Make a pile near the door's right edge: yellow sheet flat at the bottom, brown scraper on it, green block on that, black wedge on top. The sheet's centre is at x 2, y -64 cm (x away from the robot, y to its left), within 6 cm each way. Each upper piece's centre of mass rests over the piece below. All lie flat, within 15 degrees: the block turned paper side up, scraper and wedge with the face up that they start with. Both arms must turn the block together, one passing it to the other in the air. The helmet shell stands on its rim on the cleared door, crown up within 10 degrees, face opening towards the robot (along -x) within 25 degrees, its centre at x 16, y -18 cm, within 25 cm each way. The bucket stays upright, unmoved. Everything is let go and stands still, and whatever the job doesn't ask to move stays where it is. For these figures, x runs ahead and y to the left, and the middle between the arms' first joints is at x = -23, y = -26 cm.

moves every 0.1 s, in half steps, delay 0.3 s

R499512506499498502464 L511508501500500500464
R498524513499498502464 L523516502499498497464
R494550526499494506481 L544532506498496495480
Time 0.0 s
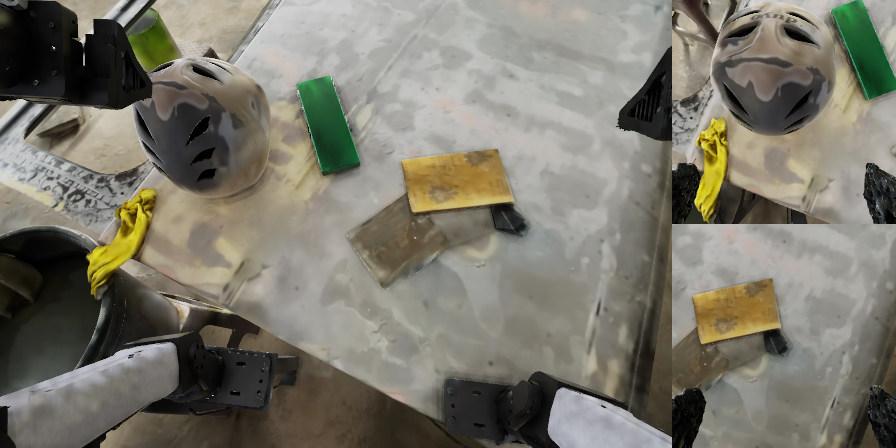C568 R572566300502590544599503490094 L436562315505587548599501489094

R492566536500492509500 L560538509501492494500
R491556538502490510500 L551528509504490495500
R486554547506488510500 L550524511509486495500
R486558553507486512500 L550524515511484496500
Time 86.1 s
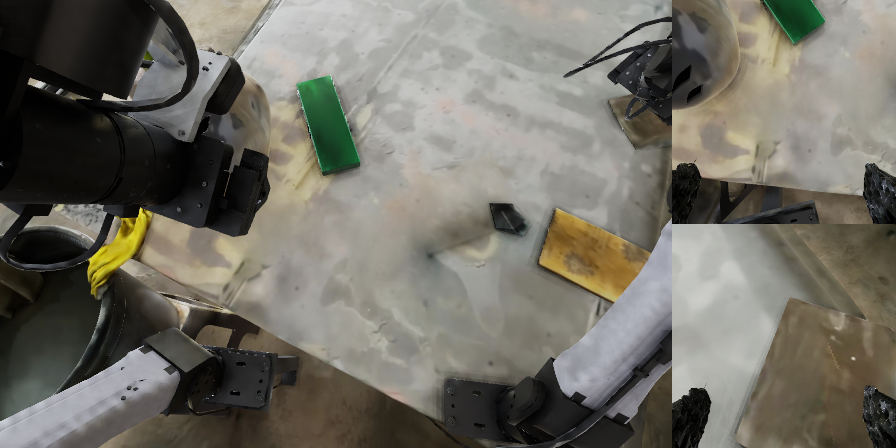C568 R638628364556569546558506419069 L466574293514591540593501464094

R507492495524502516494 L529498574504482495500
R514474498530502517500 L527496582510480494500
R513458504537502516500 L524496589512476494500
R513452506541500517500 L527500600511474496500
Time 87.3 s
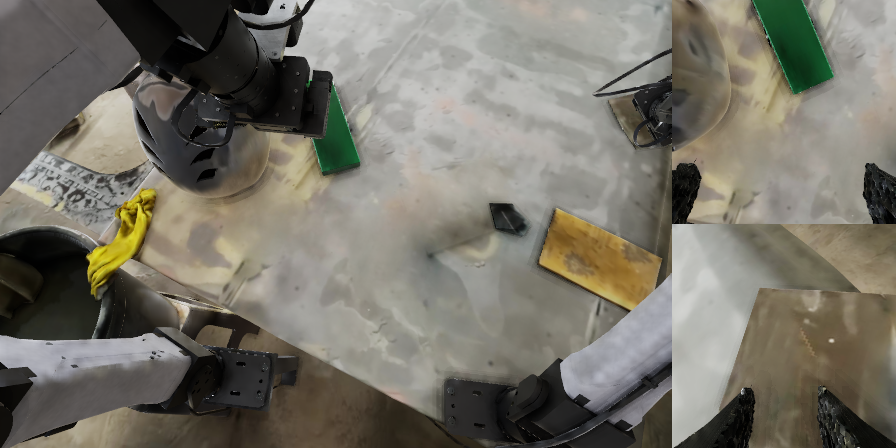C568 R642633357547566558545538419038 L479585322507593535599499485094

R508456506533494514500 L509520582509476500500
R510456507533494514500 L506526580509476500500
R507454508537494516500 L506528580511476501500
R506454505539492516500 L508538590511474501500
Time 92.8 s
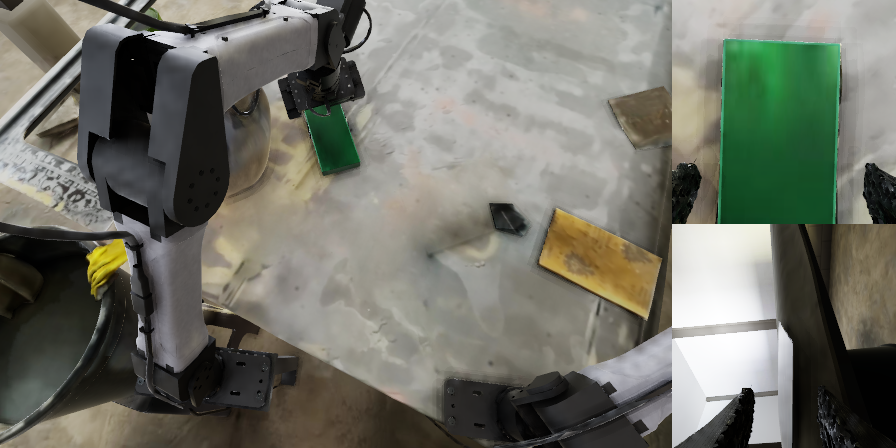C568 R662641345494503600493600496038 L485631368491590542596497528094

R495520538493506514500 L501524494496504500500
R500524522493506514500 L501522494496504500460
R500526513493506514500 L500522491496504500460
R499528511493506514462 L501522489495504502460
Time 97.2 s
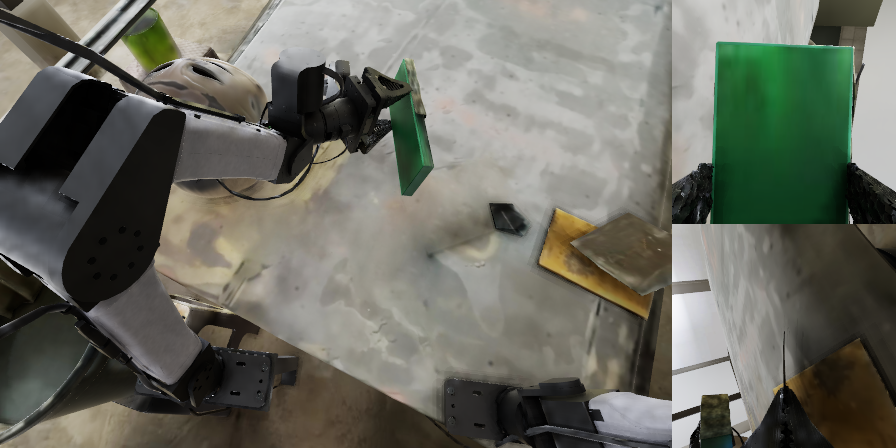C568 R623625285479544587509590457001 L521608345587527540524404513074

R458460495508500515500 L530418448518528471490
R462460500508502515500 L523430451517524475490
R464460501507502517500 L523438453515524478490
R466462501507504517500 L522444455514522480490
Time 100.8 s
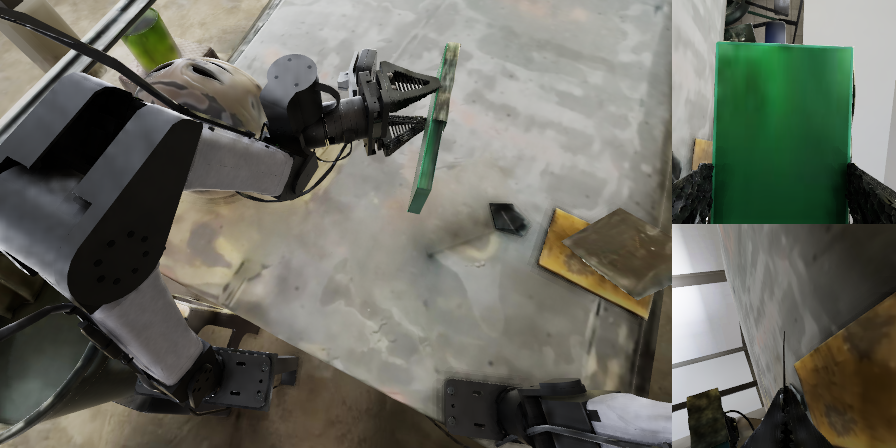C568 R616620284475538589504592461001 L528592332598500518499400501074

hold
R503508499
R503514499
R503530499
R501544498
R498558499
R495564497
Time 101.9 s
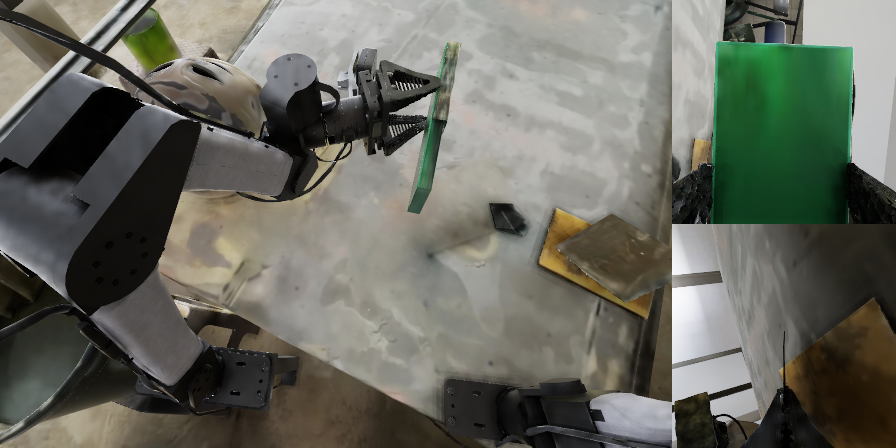C568 R617628284475539589505592461009 L528592332598500518499400501074

R494540499
R492538498
R493530497
R496524494
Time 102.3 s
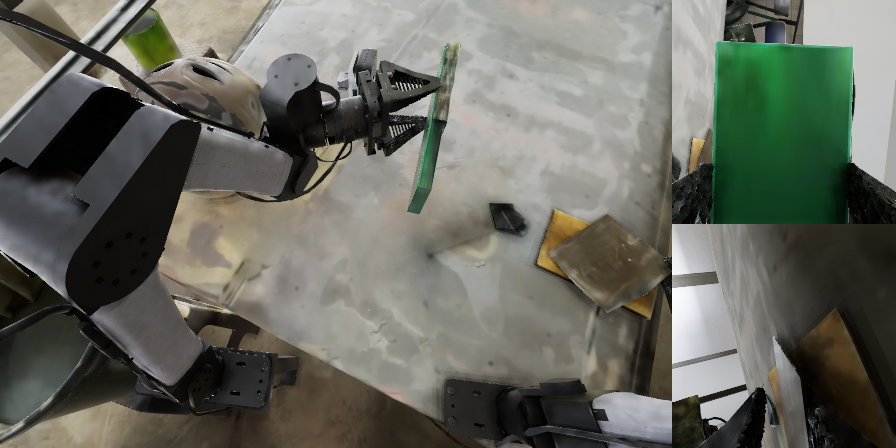C568 R618632284475539589506592461026 L528592332598500518500400501074

R504518487
R512514479
R523500471
R525486466
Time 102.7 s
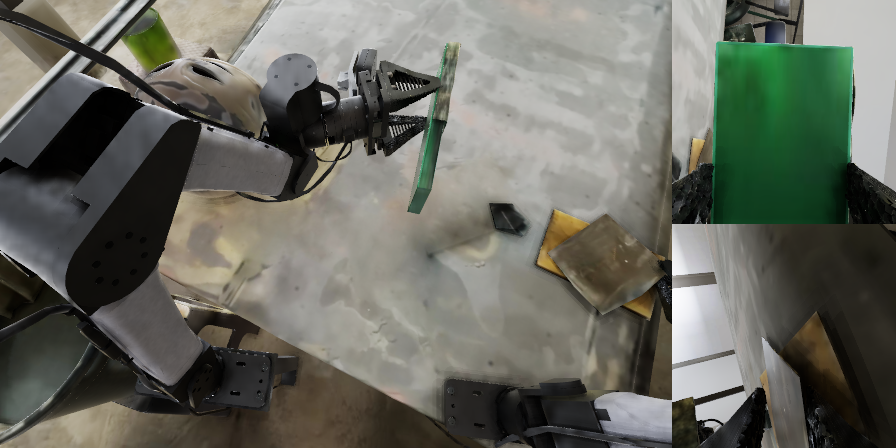C568 R618635283476539589505592462026 L528592332598500518500400501074

R513464477496496505540
R497452492494494508540
R473436525491490509540
R464416552492488503529
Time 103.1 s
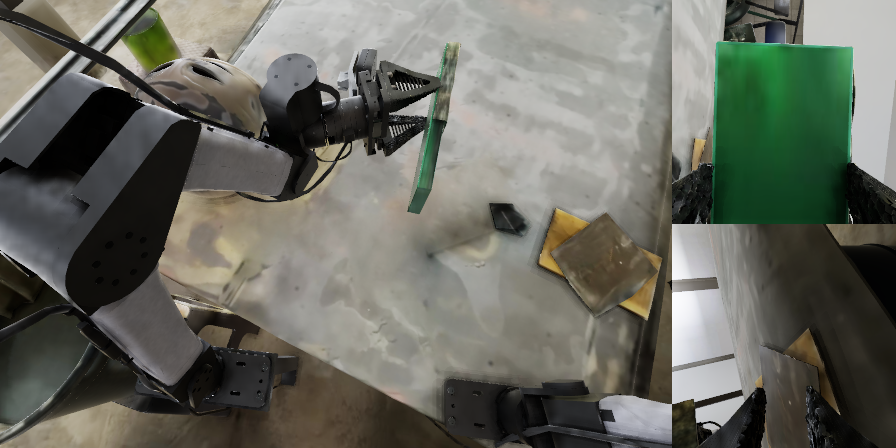C568 R625632278479538590508592463045 L528592332598500518500400501074

R455412570493488497520
R448426575496490500506
R447450570496494505500
R465472550497498505500
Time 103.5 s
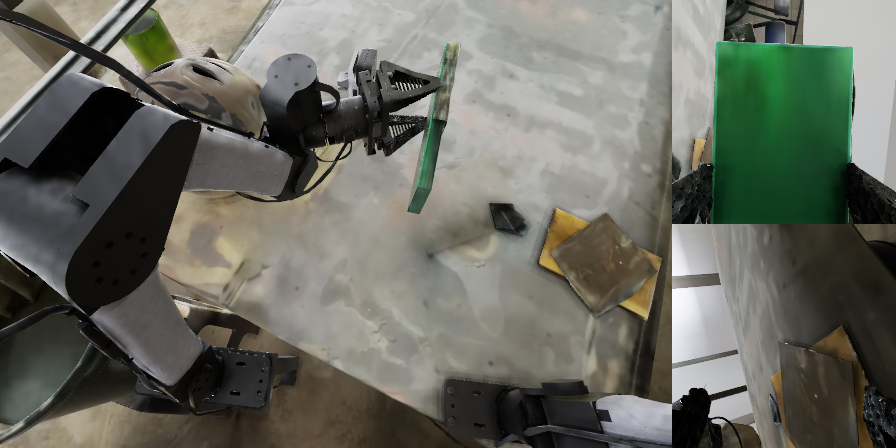C568 R622622284475540588511592462093 L528592332598500518500400501074

R466472552501498503500
R462466557504498500500
R451458565507496499500
R460460556508496497500
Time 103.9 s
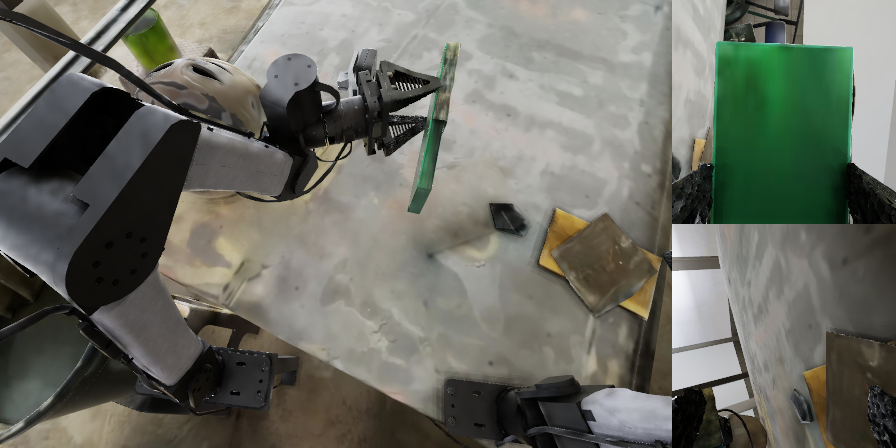C568 R614617293470542586512591460094 L528592332598500518500400501074

R461458552511496496500
R455462552513496500500
R439460557515494501500
R452462550513494500500
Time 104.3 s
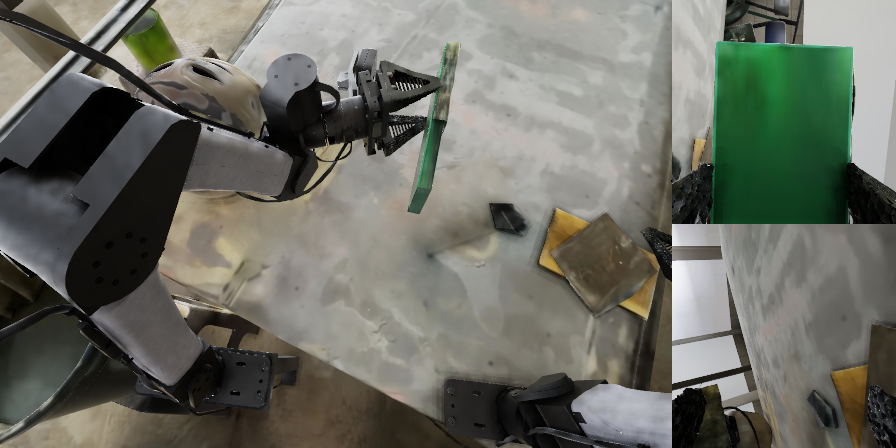C568 R606612302467541585514591462094 L528592332598500518500400501074

R453458546516492499500
R449458542518492500500
R431460542520490501500
R445462536518490500500
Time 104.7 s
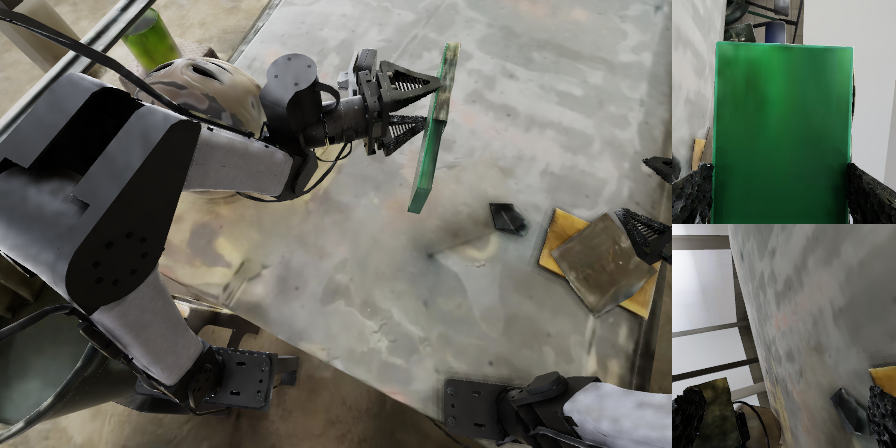C568 R597609308463537585513593465094 L528592332598500518500400501074

R447458532519490498500
R442458528521488499500
R423458525521486501500
R412454522523482502500
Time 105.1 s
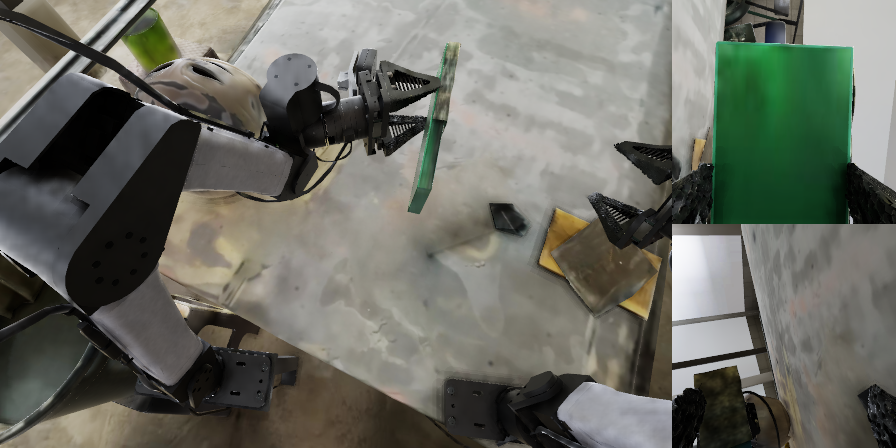C568 R587606313458532585512595471094 L528592332598500518500400501074

R416452517525482503500
R419450512525482503500
R418450505525482503500
R415450497525480503500
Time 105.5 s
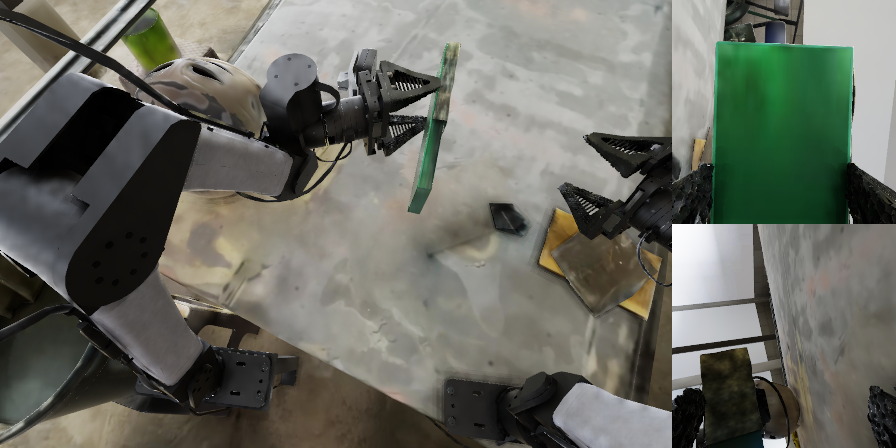C568 R573604315449525582510597477094 L528592332598500518500400501074

R415448492524480505500
R416450486524478505500
R416450480524478505500
R423452476524480505500
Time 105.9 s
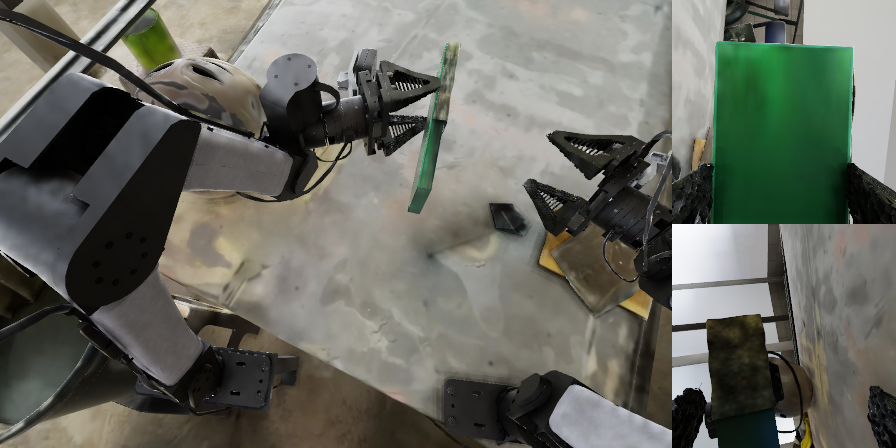C568 R559601313440517578507598483094 L528592332598500518500400501074

R442454481523484502500
R455456483521488501500
R461458484520490501500
R460464481518490500500
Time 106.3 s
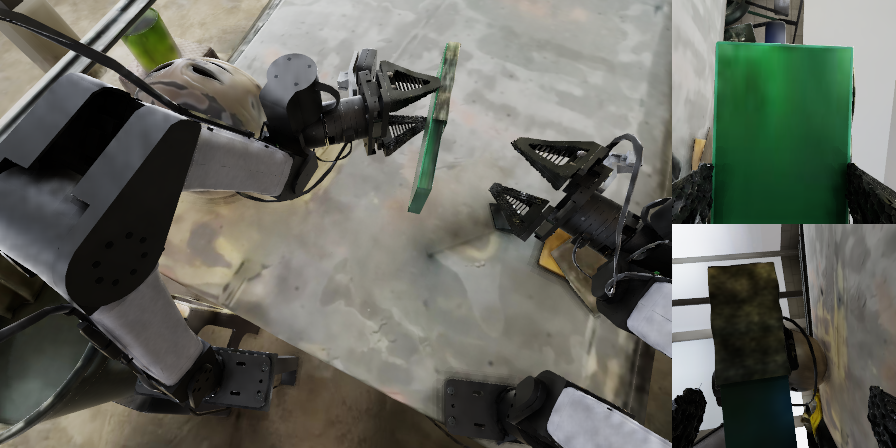C568 R547599310430510571502599488094 L528592332598500518500400501074

R464466483518490500500
R469470485516492499500
R475472488516494499500
R477476487514496498500
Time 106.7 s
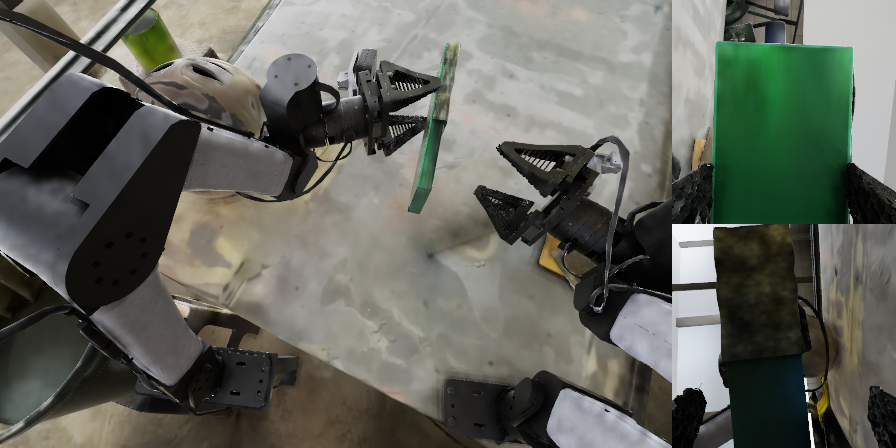C568 R542596307426506567500600492094 L528592332598500518500400501074

R479476488513496500500
R479476488513496500500
R479476488514496498500
R484480492512498497500
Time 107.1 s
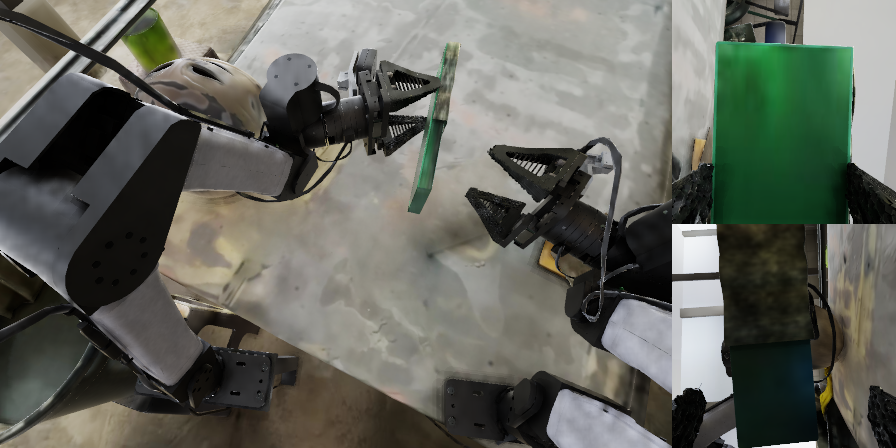C568 R539595305424504565499600494094 L528592332598500518500400501074

R489482495512498497500
R493482497512500497500
R495482497511500496500
R495486497510502498500
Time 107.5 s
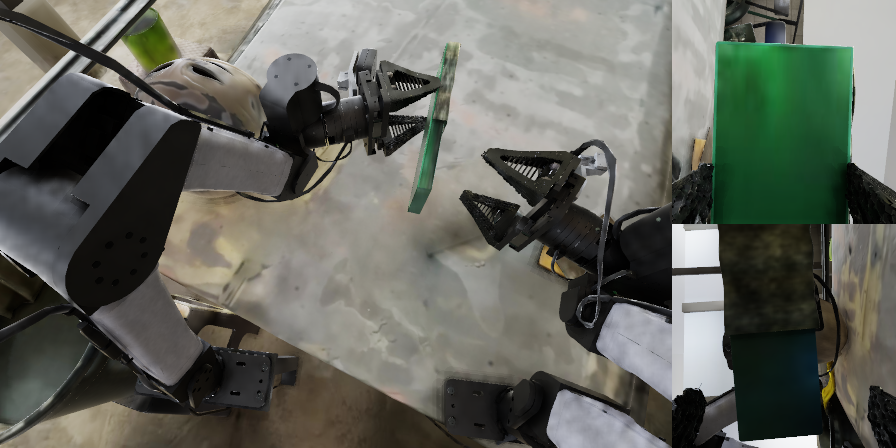C568 R537594304423502564499600495094 L528592332598500518500400501074

R495486497510502498500
R496488498507502499500
R499488502507502499500
R501492503
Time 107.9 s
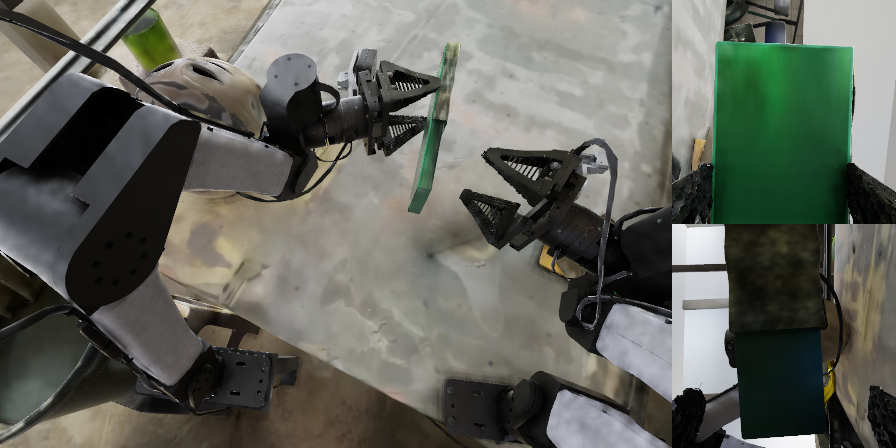C568 R536594304422501563499600497094 L528592332598500518500400501074

R501494503
hold
R503502504
R503504504
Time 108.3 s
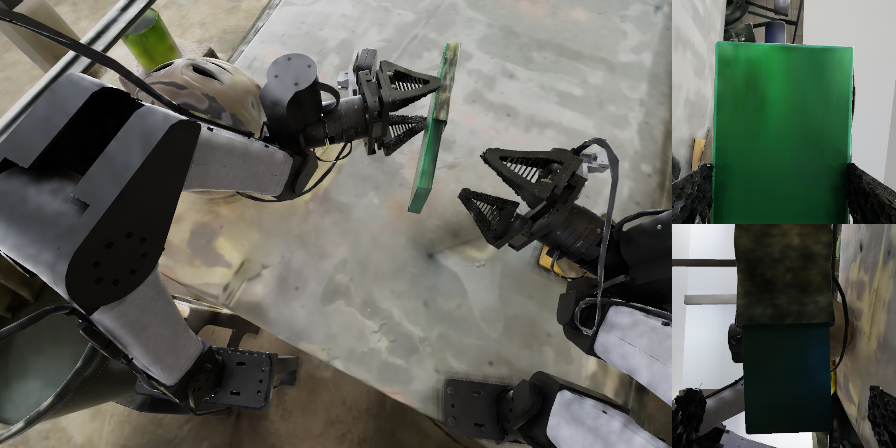C568 R536592303422500562500600500094 L528592332598500518500400501074

R503504504
R503504504
R502504501
R502504501
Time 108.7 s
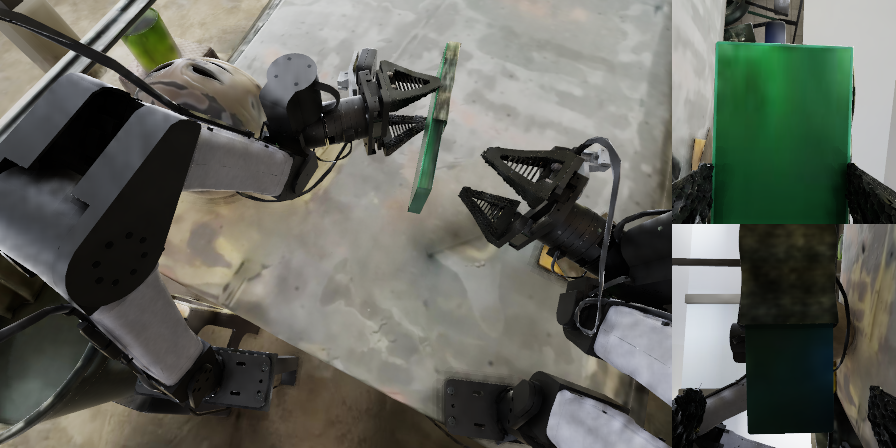C568 R536592304422499563500600501094 L528592332598500518500400501074

R502504501
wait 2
R496502505
R489502508
R479502516
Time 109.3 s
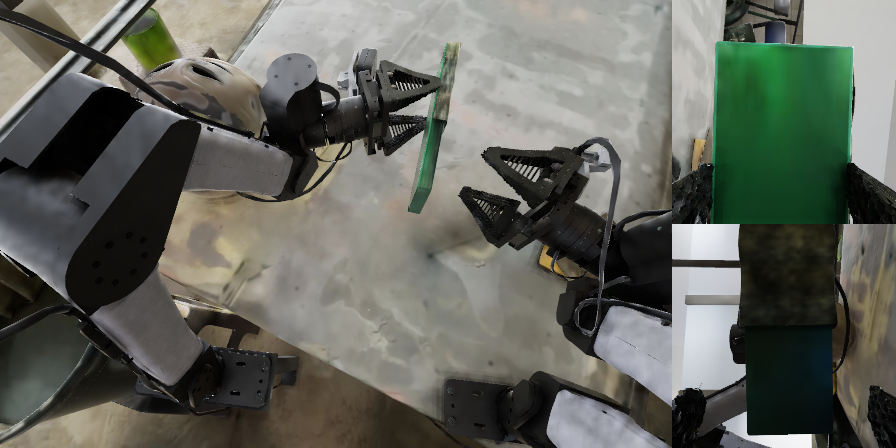C568 R536592304422500563500600500094 L528592332598500518500400501074

R470502526
R467500533
R468492538504504497500
R476486540506506496500
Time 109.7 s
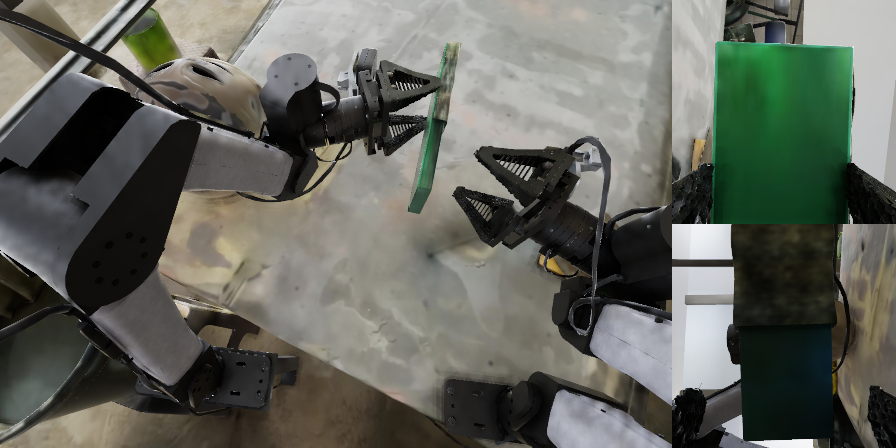C568 R532593305421500562499600498094 L528592332598500518500400501074

R487482536509506495500
R493488532506506496500
R492490530505506498500
R489488528506504496500
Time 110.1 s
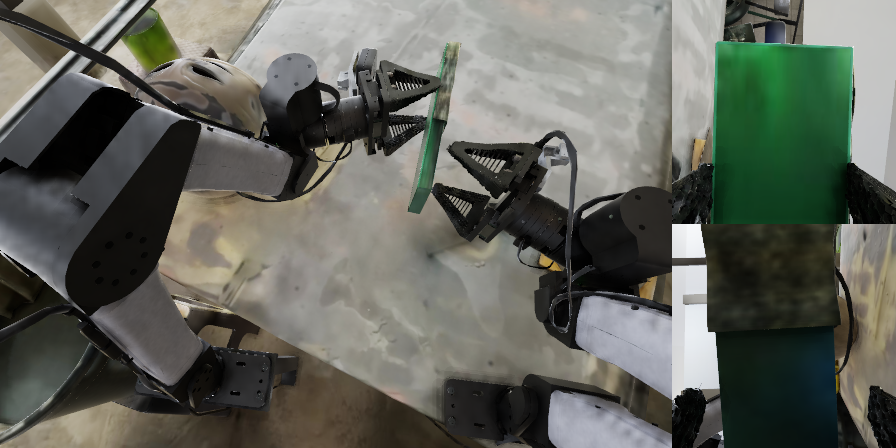C568 R527594308421500562499600497094 L528592332598500518500400501074

R487484527508502497500
R492480525511502496500
R493484523508502497500
R491482522511502496500
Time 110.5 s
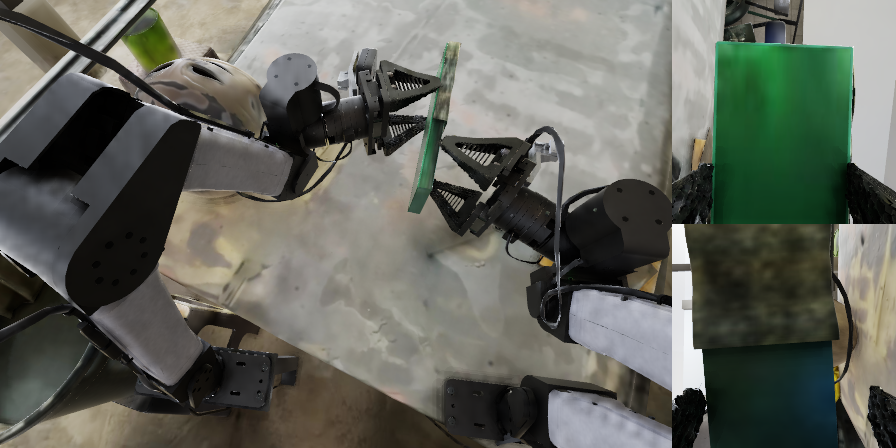C568 R525595310422501563498600496094 L528592332598500518500400501074

R493480519511500496500
R496480518511500496500
R499478515511500496460
R498480513511500496460
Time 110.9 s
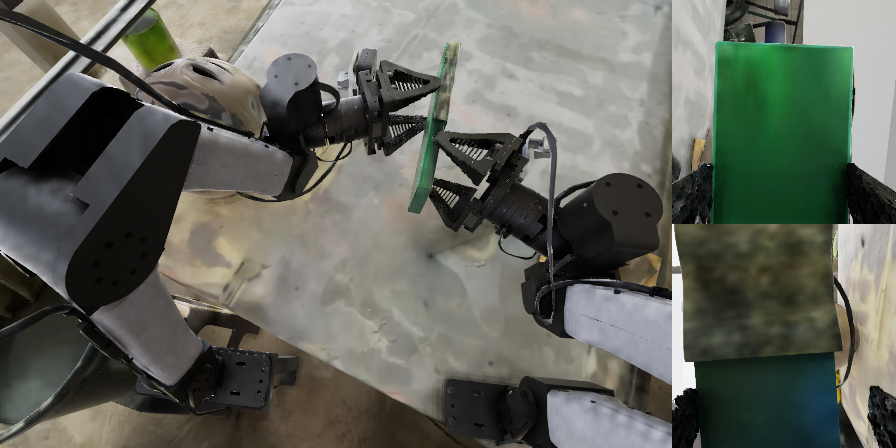C568 R523595312423502563498600495094 L528592332598500518500400501074

R497490510506498496460 L500496500
R498492508504500497460 L500496500
R498492508504500497460 L501496498
R498492508504500497460
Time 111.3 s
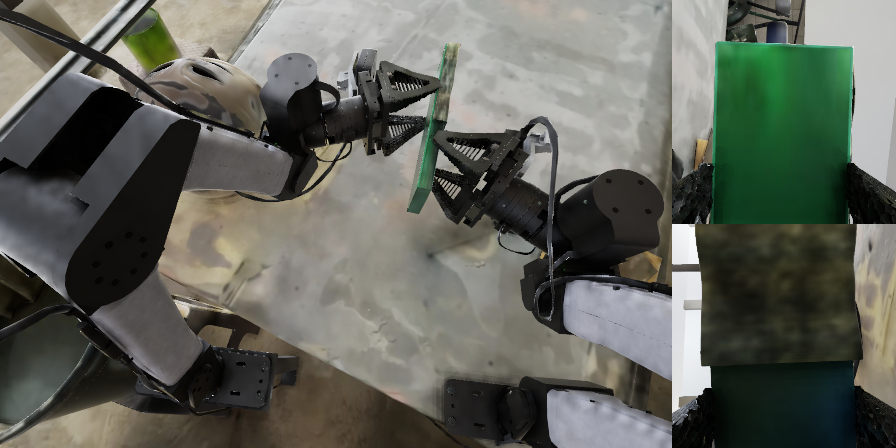C568 R523593313423500564499600498075 L528593332598500518500400501074

R499494506 L502498496
R500494504 L502498496
R501496503 L503500495
R502496501 L503502495
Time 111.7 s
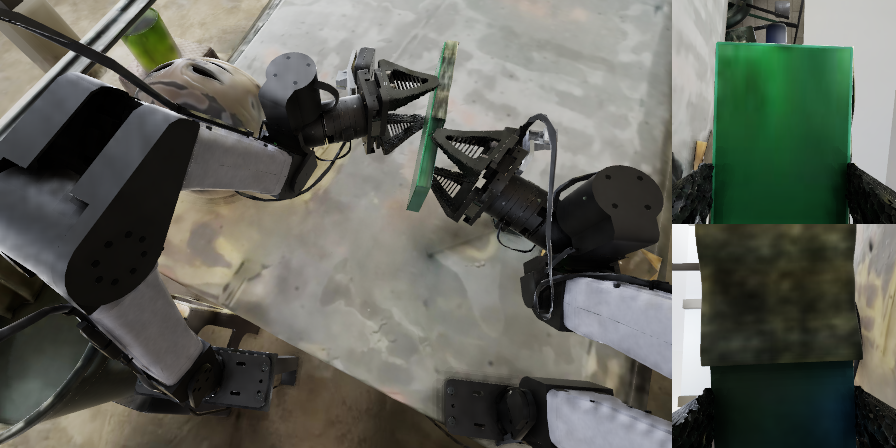C568 R523593313423501563499600498075 L527592333598500519500400500074

L503502493
L503502493
L503502493
L503502495
L503502495
L503502495
L503502495
L503502495
L503502495
L503502495
L503502495
L503502495
L503502495
L502502496
L503502495
L502502496
L502502496
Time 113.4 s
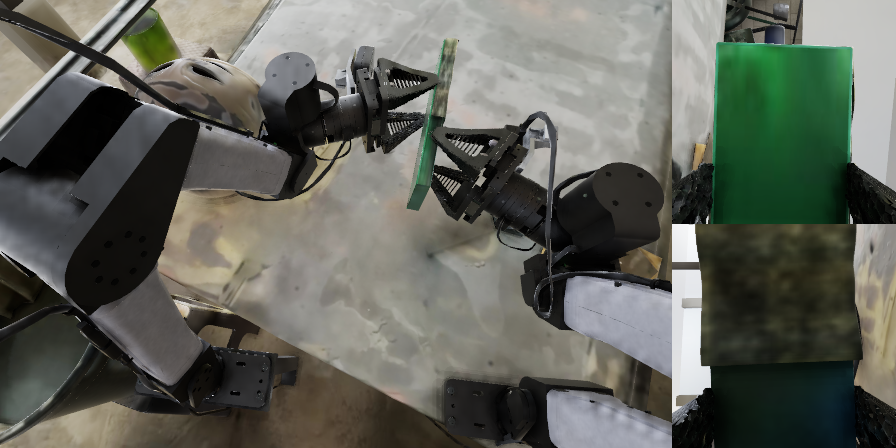C568 R523593313423501563500600499075 L527592333598499520500400500074

L502502496
L500502496
L502502496500502500521
L502502496500500500521
L500502496500500500519
R497498496 L488502516504492502500
R495498496 L479504530504486502500
R495498496 L479504530504486502500
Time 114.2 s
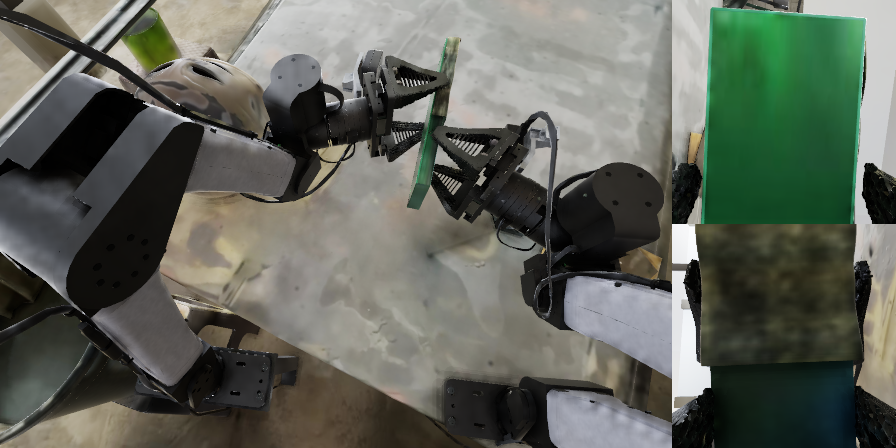C568 R524593314424501565501600499075 L531592328599499512499400502093

R497498496 L483504525504488502500
R497498496 L490504515504492502500
R497498496 L496504509504494502500
R497498496 L497504507
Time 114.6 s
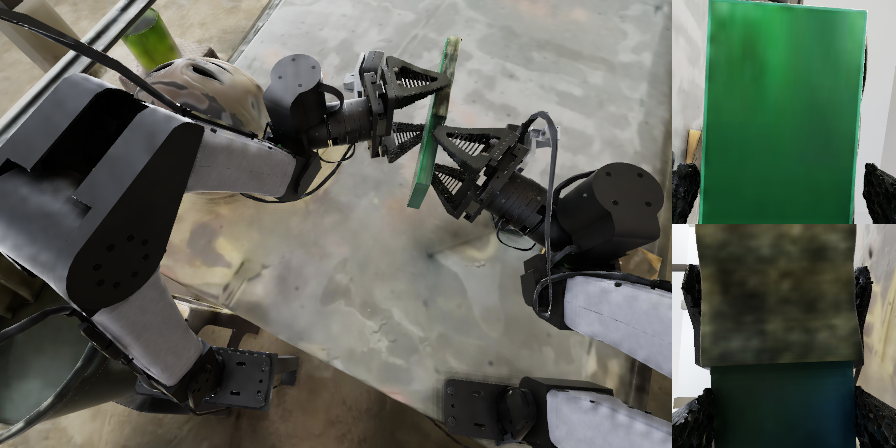C568 R524593314424501565501600499075 L529591330599499515499400502093

L488504503
L476506499
R507500495500500500490 L452504493
R515502492502502496490 L433502488497500501500
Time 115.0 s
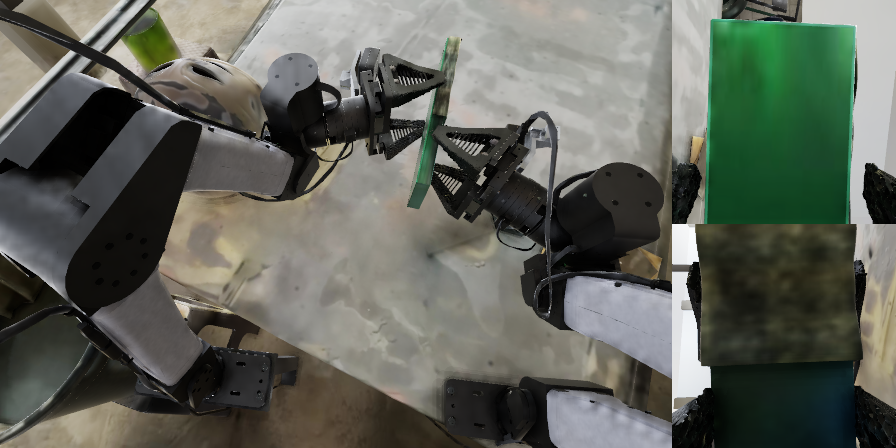C568 R524593314424501565500600499075 L528591331599499517499400499093

R528506489503508493490 L423486485499500502500
R539514488502514487490 L422470482499502502500
R536524489500514487490 L441470480498506504500
R540536490495516482490 L446474483492504507500
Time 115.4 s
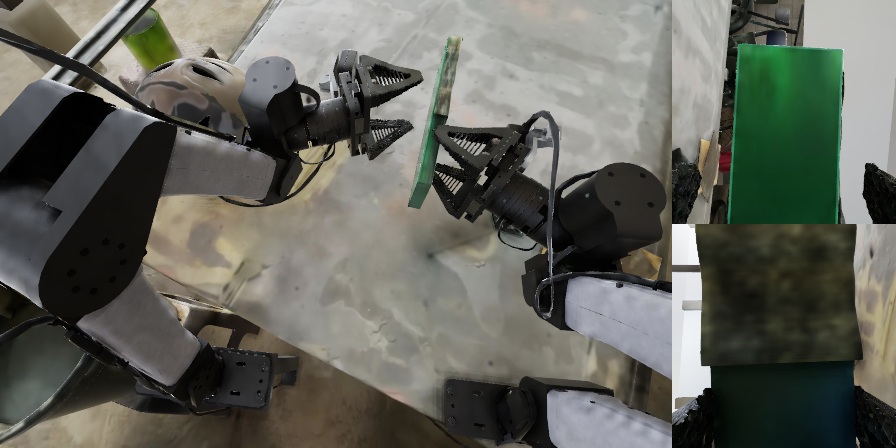C568 R525592314424500565500600501075 L518591333597500524500400501093

R545546495495520478490 L450482489485504508500
R551550496494524475490 L445484494480502510500
R551550496492526474490 L442482501478500509500
R555552497491528473490 L441478507478498509500
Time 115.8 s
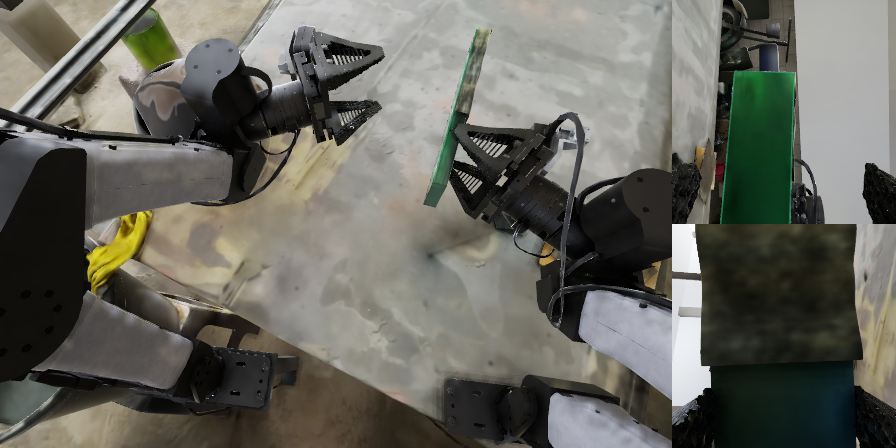C568 R531591313430502571507600504075 L506581333596498528500400494093

R557554496490530471490 L441468512480498508500
R544552497489522477490 L462478506483502507500
R543554494487522476490 L459480507484504506500
R546554491485522475490 L452484508481504507500
